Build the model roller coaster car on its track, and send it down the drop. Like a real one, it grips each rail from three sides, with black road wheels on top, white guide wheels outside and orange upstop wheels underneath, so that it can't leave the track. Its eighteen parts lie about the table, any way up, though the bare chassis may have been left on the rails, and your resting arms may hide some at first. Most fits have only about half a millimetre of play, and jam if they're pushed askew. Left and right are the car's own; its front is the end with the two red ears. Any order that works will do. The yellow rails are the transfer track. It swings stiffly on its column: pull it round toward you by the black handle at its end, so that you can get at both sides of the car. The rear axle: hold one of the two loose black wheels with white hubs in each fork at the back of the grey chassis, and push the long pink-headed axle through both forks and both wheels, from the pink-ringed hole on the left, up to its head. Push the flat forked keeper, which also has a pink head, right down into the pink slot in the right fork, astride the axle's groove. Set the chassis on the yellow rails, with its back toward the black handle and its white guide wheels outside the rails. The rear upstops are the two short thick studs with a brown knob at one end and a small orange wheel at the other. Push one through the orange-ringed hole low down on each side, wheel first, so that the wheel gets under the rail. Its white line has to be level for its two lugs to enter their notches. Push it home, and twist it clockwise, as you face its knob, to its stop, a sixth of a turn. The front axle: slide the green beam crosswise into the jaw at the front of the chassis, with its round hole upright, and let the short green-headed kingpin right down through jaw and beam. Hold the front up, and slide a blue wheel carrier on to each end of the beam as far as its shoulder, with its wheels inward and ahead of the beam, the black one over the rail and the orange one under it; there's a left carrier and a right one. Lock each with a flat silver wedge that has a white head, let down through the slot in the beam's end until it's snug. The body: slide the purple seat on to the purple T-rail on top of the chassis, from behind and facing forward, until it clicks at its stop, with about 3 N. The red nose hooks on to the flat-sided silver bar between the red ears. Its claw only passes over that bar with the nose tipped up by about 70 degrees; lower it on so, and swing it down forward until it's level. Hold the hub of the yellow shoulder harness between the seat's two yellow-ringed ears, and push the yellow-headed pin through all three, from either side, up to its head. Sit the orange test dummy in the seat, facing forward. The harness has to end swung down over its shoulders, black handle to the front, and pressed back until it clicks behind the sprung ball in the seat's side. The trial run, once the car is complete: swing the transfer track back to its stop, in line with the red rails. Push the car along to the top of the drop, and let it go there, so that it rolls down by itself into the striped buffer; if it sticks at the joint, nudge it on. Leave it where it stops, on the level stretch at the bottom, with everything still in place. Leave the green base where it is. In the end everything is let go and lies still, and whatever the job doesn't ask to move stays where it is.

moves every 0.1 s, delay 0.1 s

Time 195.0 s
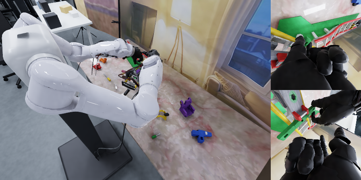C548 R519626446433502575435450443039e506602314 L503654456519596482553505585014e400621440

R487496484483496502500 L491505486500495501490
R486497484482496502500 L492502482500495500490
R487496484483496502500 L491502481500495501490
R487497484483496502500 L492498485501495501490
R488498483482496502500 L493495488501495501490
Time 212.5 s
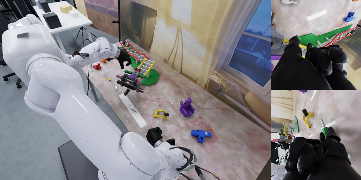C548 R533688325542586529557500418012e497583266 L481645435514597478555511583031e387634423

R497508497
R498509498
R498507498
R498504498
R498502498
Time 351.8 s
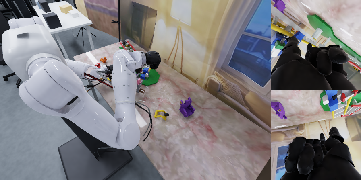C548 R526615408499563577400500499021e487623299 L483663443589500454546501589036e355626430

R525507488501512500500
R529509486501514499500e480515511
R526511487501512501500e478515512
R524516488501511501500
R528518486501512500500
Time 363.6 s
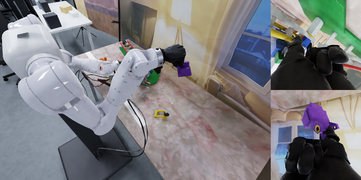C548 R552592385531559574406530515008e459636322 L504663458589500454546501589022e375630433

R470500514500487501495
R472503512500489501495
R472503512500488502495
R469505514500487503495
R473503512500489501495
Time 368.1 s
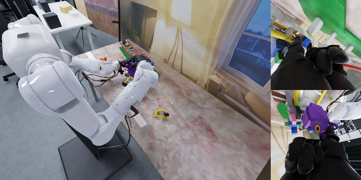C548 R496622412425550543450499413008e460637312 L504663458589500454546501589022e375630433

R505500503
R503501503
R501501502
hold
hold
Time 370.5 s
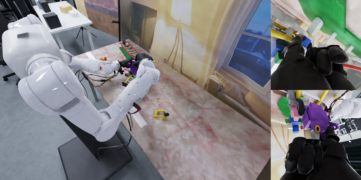C548 R499623417426551544450501414008e463636316 L504663458589500454546501589022e375630433

R505501508504500498495
R505502508504500498495
R505502508
R505503508501500499494
R503503505
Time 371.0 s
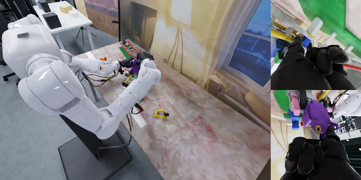C548 R502623422427550547450509414008e464635318 L504663458589500454546501589022e375630433

R502503504
R503503505
R503503505
R503503505
R503503506
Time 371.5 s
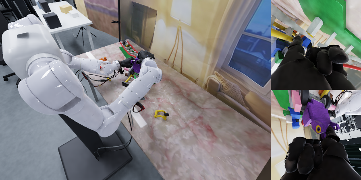C548 R503623424427550547450510414009e465635320 L504663458589500454546501589022e375630433

R503503505
R502503503
R501503501
R500504501
R500504500
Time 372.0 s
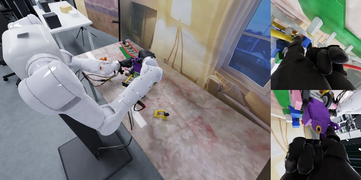C548 R504623426427550547451510414009e466634321 L504663458589500455545501589022e375630433

R500504500
R500504500
R500504500
R500504500
R500504500
R500504500
R500504500
R500504500
R500504500
R500504500499500501514 L500500498500500500515
R500504500499500501514 L500500498500500500515
R500504500499500500508 L500500498500500500508
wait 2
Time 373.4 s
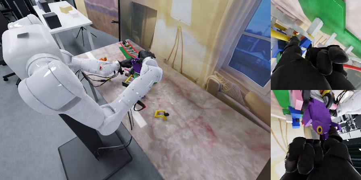C548 R504624426427550547451509414017e466634322 L504663457589500454546501589032e375630433

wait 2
R503493498500500500505 L492500505500500500505
R505486496500500500505 L486500509500500500505
R506487497 L488501509
R505488497500501500505 L490500507
R505489496 L490499506
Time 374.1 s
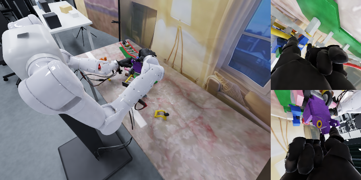C548 R505620425427550546451508413022e467634322 L500663459589500454546501589036e372629433

R506488497 L490500508
R505490497 L491499506
R504490498 L492499506
R504491498 L493500506
R504491497 L493500506
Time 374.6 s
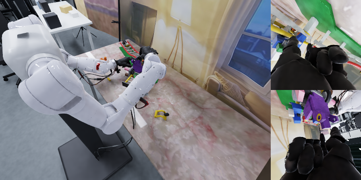C548 R506616424427550546450508413024e469633322 L496663462589500454546501589036e369628434

R504492497 L493499505
R503495499 L495499504
R502497500 L498499503
R502498499 L499499502
R501498499 L499499502
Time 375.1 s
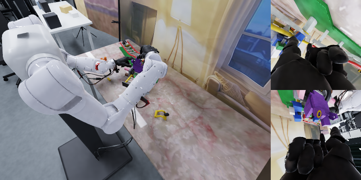C548 R507614423427550547450508414024e471632322 L494663463589500454546501589036e366627436

R501499499 L499500502
L499500502
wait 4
R490496496497495495500 L491500513
R480493491493489490500 L483500525
R485493495495492492500 L487501520
R486493495495492492507 L487501518
R479494491493489490507 L483501522
R478491492492487487505 L486501520
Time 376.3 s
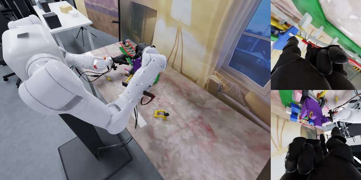C548 R499611418429565528466504406030e477629322 L487663474589500454546501589036e364625438

R480493493492487487500 L495501506
R485494495492486487500 L500501498
R488497496492486487500 L501500498
R493499498491487488500e531476500 L501500498
R495501499491487488500e533472498
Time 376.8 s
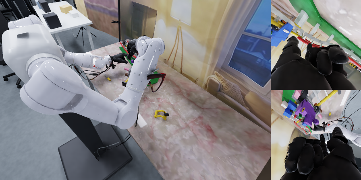C548 R491609415440580504488496401031e487622323 L485663476589500455545501589036e362623439

R498503499491488487500
R497503500491487487500
R497503500491487488500e525469506
R497502501491487488500e526465504
R500504499490487486500
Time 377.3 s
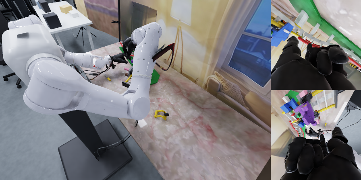C548 R489610415459589479509481402031e499609325 L485663475589500454546501589036e362623439

R498503500491487487500
R496502501492487488500e514468511
R496502501492487488500e515464510
R500503499491487486500
R499503499491487487500
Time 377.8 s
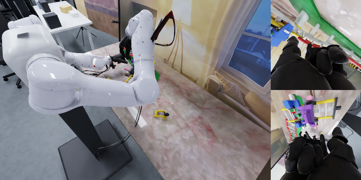C548 R487611414487590458525462411031e506594331 L485663475589500454546501589036e362623439

R496503500491487488500
R497503500491487488500e505464514
R496503500491487487500e505461512
R500504497491488485500
R496509495492487486500
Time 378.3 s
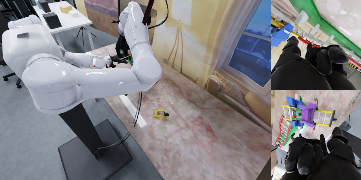C548 R485613413517582445534443425031e508580338 L485663475589500454546501589036e362623439

R493513493493487487500e498478510
R488520487495488488500e501484502
R489525482496490487500
R489524482497492490500
R488524482499493492500
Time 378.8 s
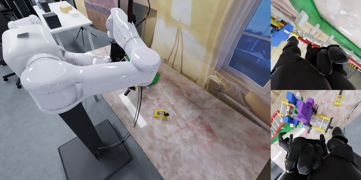C548 R481621408545570444533429438031e508574341 L485663475589500454546501589036e362623439

R487527481500494492500e503498494
R484530478499494493500e503494495
R493519484499496494500
R492519485499496494500
R489524482500495493500e500498501
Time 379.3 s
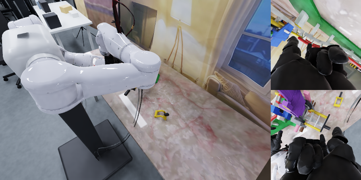C548 R475633400558563448529425440031e508576339 L485663475589500454546501589036e362623439

R484530478499493493500e499496504
R492519485499495494500
R490519485499495495500
R488524483500495493500e495499510
R484530477499493492500e493499514
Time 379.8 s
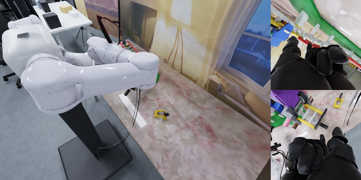C548 R470644392568557454525423442031e507577341 L485663475589500454546501589036e362623439

R492519485499494494500
R497523490499493492500
R501531494500491487500
R498526491498493491500e488500520
R508517504499494492500e490490518
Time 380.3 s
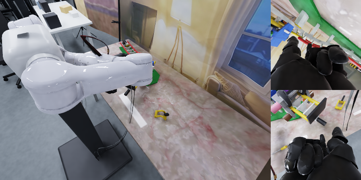C548 R467657386581545463520419445031e504580347 L485663475589500454546501589036e362623439

R524512520501492488500
R524512518500493489500
R522513510499495492500
R520513504499496494500
R519512501499497495500
